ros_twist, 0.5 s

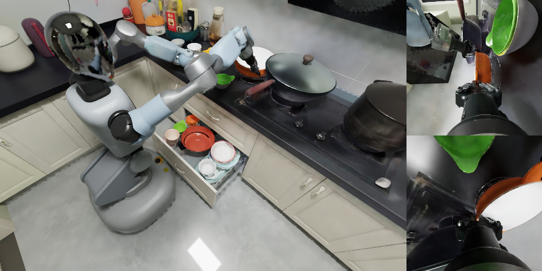R 795 -292 717, 58 -28 -77, 66 71 24, 11. L 772 -102 752, 73 -69 2, 5 2 -100, 7. Camera -108 -725 1334, 43 43 -79, 72 -70 1

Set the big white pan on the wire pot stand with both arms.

right_twist: {linear: {x: 0.001, y: -0.010, z: -0.031}, angular: {x: -0.01, y: 0.05, z: 0.02}}
right_gripper: {position: 0.000}
left_twist: {linear: {x: -0.001, y: -0.008, z: -0.031}, angular: {x: -0.01, y: 0.05, z: 0.01}}
left_gripper: {position: 0.000}
